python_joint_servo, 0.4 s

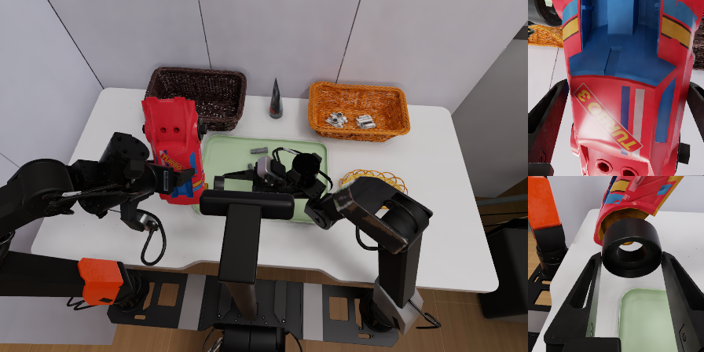R joints 47 112 -40 -73 47 -2, 210 74 169, -7 100 0, 100 7 1, 45. L joints -55 70 -77 50 25 145, 206 180 244, 68 -29 -67, 22 96 -18, 90. Camera -109 -34 799, 49 3 -87, 8 -100 1
right.servo_j([0.820, 1.955, -0.694, -1.266, 0.820, -0.034])
right.gripper.move(0.045)
left.servo_j([-0.963, 1.228, -1.341, 0.874, 0.440, 2.537])
left.gripper.move(0.090)

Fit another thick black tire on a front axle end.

right.servo_j([0.828, 1.968, -0.690, -1.284, 0.816, -0.028])
right.gripper.move(0.030)
left.gripper.move(0.050)
